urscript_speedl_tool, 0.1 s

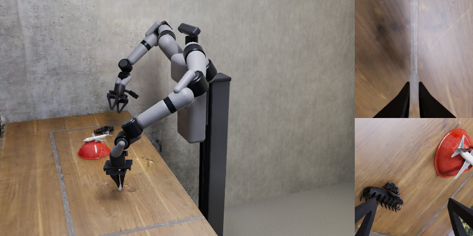R -327 688 2019, -16 87 -47, -29 -49 -82, 85. L -219 772 1368, 5 100 3, 100 -5 -4, 10. Base. Camera 836, 0 34 94, 100 0 0

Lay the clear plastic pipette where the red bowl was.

speedl(in_tool([0.000, 0.000, 0.000, 0.00, 0.00, 0.00]), a=5) # right
rq_move(13) # right
speedl(in_tool([0.187, 0.014, 0.011, -0.06, 0.05, 0.08]), a=5) # left
rq_move(242) # left
set_base([0.000, 0.000, 0.00])
